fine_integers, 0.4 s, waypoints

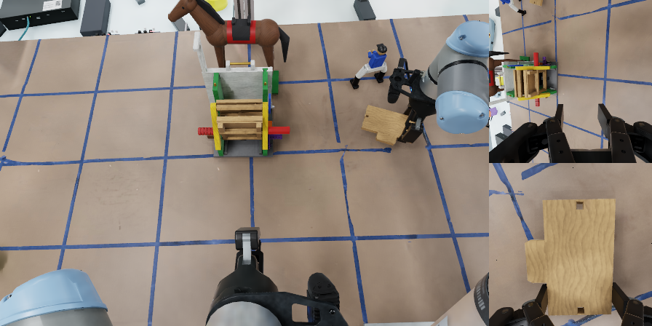R 590 -415 42, -1 0 -100, 93 -37 -1, 76. L 242 -9 311, 56 -5 -83, -83 -1 -56, 45. Camera 175 -20 791, 40 4 -91, -2 -100 -5
58997,-41479,4242,-26019,-17548,158,7615,24221,-876,31085,-18976,19053,-6300,4489

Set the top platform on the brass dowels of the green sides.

56579,-32919,5425,-21317,-20787,941,3641,24234,-882,31092,-18977,19051,-6301,4505
